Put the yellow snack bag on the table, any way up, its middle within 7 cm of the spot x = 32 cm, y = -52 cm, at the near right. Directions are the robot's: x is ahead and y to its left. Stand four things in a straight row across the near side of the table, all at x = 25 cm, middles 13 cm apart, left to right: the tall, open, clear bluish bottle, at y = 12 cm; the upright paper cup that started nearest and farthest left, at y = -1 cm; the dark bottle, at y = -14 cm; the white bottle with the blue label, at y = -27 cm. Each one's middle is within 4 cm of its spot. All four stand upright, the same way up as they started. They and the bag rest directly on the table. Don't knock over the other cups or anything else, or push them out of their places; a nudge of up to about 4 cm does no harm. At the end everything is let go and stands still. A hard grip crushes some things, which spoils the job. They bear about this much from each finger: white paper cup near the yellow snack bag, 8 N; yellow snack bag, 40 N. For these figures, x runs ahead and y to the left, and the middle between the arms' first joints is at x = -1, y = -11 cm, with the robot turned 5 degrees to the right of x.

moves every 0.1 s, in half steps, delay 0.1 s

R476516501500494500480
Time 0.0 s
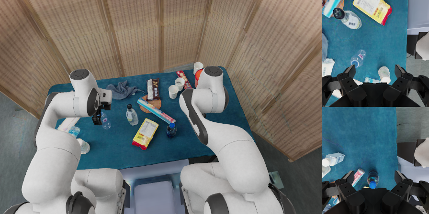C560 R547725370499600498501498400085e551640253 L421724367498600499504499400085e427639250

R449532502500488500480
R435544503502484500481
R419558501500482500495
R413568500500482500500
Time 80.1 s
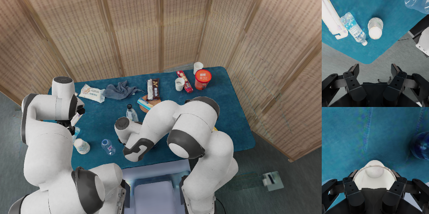C560 R454787348500600501595500469066e524640315 L375731348471591469573500431070e432636260

R502512500498502500518
R500508500500500500509
R498502500500500502508
R498498500
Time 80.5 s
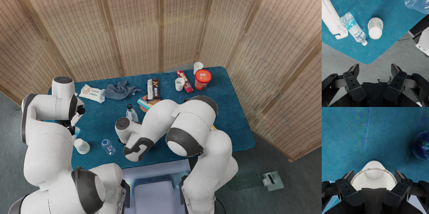C560 R454789348501600500595499469084e523641316 L375731348471591469573500431070e432636260

R498496502
R500494502
R500494500
R502494500
R502496500
R502496500
R502496500
R502496500
R502496500
R502496500
R502496500
R502496500
R502496498
R502498498
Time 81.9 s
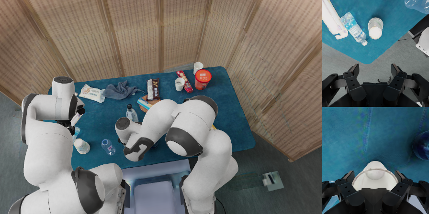C560 R453789348500600500595500469084e523641317 L375731348471591469573500431070e432636260

R502498496
R504500496
R504500496
R504500496
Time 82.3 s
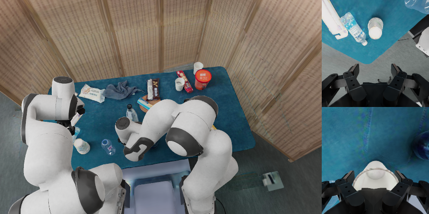C560 R453789348499600500595501468084e523641316 L375731348471591469573500431070e432636260

R504500496
R504500496
R504500498
R504500498
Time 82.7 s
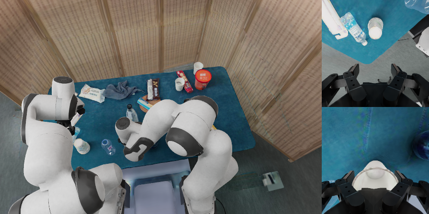C560 R453789348499600500595500469084e523641316 L375731348471591469573500431070e432636260

hold
hold
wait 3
R502486500
R504474498
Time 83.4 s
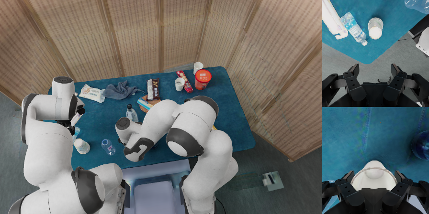C560 R454789348500600500595500469084e523641316 L375731348471591469573500431070e432636260

R506452501
R506438501
R506424501
R506418501
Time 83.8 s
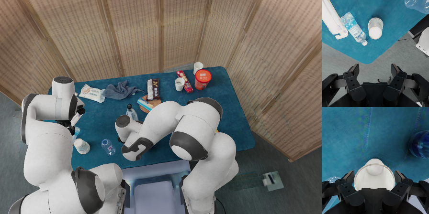C560 R454783348499600499595501469084e526638311 L375731348471591469573500431070e432636260

R506398501
R506382501
R512366503
R515354508
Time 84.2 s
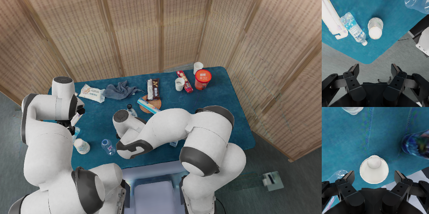C560 R454769348499600498595500469084e532634299 L375731348471591469573500431070e432636260

R528350515
R542350521
R565358528
R581366533
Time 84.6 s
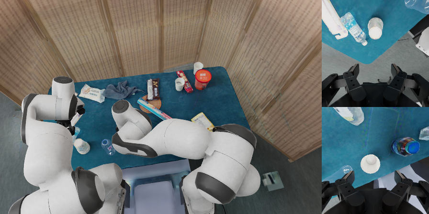C560 R459748349500600500595500469084e542632282 L375731348471591469573500431070e432636260

R562408525
R534446516
R509480507
hold
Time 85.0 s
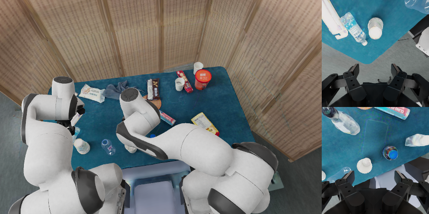C560 R469733352499600501595501469084e549633271 L375731348471591469573500431070e432636260

R496506502
R496506502
R494504503
R494502503
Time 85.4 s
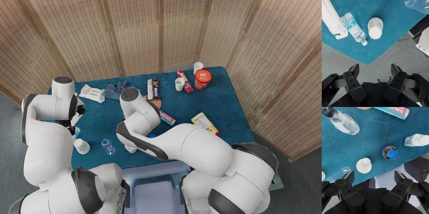C560 R469734352500600500595500469084e550633271 L375731348471591469573500431070e432636260

R494498503
R494496503
R494494503
R494494503
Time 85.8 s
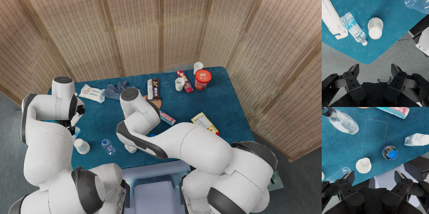C560 R469735352500600500595500469084e549633272 L375731348471591469573500431070e432636260

R496496502
hold
hold
hold
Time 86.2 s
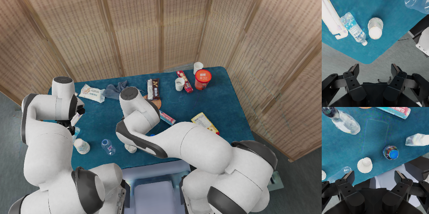C560 R468734353499600500595501469084e549633272 L375731348471591469573500431070e432636260

hold
hold
hold
hold
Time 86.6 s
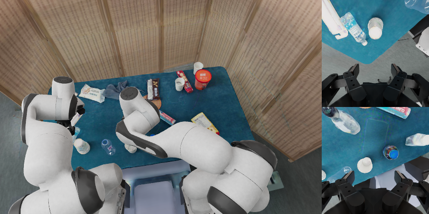C560 R468734353499600499595501469084e549633273 L375731348471591469573500431070e432636260

hold
hold
hold
hold
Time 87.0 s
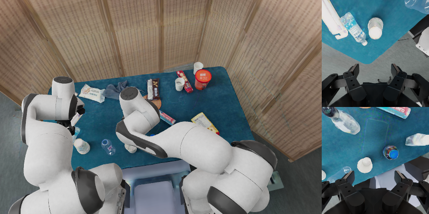C560 R468734352499600499595500469084e549633273 L375731348471591469573500431070e432636260

hold
hold
hold
hold
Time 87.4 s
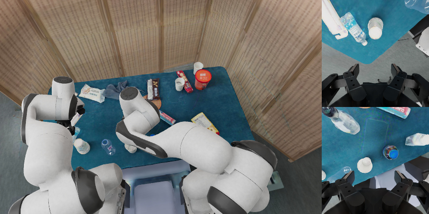C560 R468734352499600499595500469084e549633273 L375731348471591469573500431070e432636260

done
